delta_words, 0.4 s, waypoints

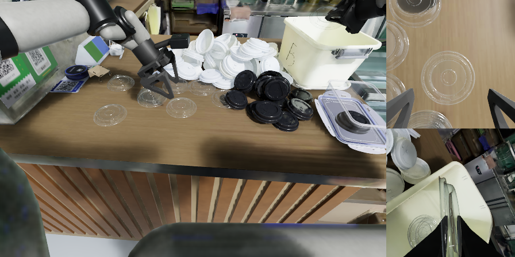R 401 166 621, -24 44 86, 50 -70 50, 10. L -55 299 453, 53 84 -11, -11 -6 -99, 82. Base. Camera 373, 0 72 70, 100 -1 0

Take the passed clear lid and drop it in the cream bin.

R right 17 away 8 tipnear 2 cw 4 tipleft 1 close 2 L right 1 down 13 near 2 open 1 B500500500
